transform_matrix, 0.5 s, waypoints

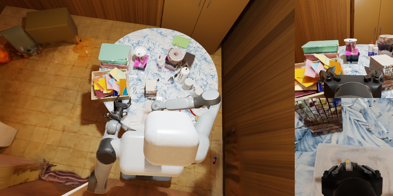R 376 -56 32, 26 -2 -97, -9 -100 0, 18. L 415 211 203, 95 -16 -25, -17 -99 0, 89. Camera -13 34 1338, 34 0 -94, 4 -100 2
right matrix: 0.962 -0.089 0.258 0.376 -0.086 -0.996 -0.023 -0.056 0.259 0.000 -0.966 0.032; gripper: 0.018
left matrix: 0.248 -0.167 0.954 0.415 -0.045 -0.986 -0.161 0.211 0.968 -0.003 -0.252 0.203; gripper: 0.089

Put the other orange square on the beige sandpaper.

right matrix: 0.743 -0.572 0.347 0.474 -0.517 -0.820 -0.246 -0.037 0.425 0.003 -0.905 0.178; gripper: 0.017
